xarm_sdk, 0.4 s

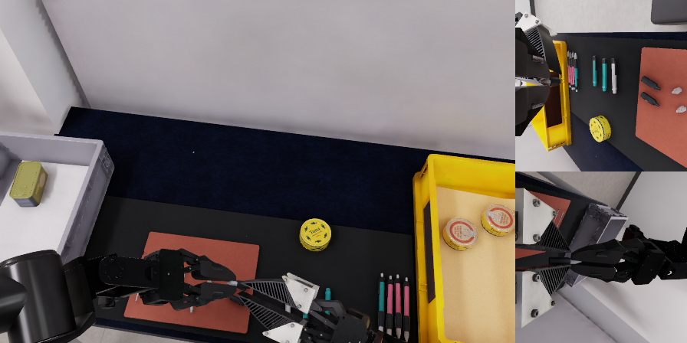R 437 44 198, 31 95 -10, 80 -20 57, 19. L 439 79 214, 28 -71 -65, 96 22 17, 9. Camera 167 -16 1001, 54 9 -83, 16 -99 0
right.set_servo_cartesian([436.8, 44.4, 198.5, 99.9, -54.4, 154.1])
right.set_gripper_position(196)
left.set_servo_cartesian([438.6, 78.6, 214.2, 165.7, 48.0, 92.4])
left.set_gripper_position(90)

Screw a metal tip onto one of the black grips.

right.set_servo_cartesian([434.4, 26.2, 196.8, 101.4, -54.7, 151.8])
right.set_gripper_position(265)
left.set_servo_cartesian([438.2, 81.4, 217.3, 180.0, 49.8, 111.4])
left.set_gripper_position(0)
